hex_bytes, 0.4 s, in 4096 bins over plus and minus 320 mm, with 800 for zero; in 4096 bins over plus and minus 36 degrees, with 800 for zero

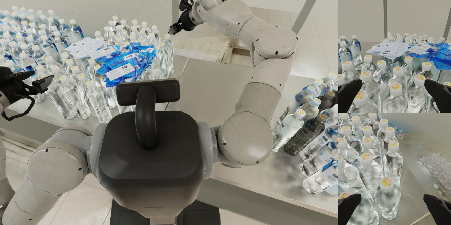R 28 484 885, -52 66 54, 71 -1 70, 82. L -467 458 536, 31 27 91, 95 -2 -32, 82. Camera 771, -1 78 62, 100 2 0

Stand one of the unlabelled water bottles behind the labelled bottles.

80A7C1855800800800000800800800800800800000
